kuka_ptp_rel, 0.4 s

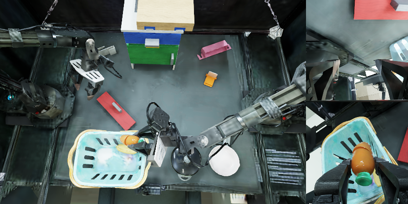R joints 26 11 16 -90 27 131, -168 73 199, 5 91 -42, 87 -24 -43, 34. L joints 29 -8 38 -18 87 -15, 23 291 120, -50 25 -83, -62 -77 14, 63. Camera -244 3 777, 34 2 -94, 3 -100 -1

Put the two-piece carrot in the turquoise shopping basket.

R: PTP_REL {A1 5.37, A2 10.48, A3 -8.95, A4 -2.39, A5 17.75, A6 -4.64}
R: GRIP(0.0)
L: GRIP(63.7)
